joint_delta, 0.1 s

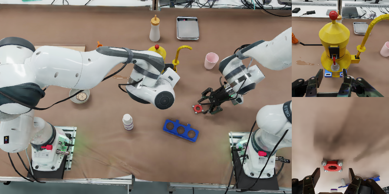R joints -19 8 48 -164 86 147 16, 208 -272 30, -21 61 -76, -94 -33 -1, 67. L joints -82 11 6 -120 54 125 -117, 280 -18 226, 71 5 -70, 7 -100 -1, 46. Camera -285 17 1158, 44 2 -90, 3 -100 -1

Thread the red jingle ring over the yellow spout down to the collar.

R510568491530514530472501
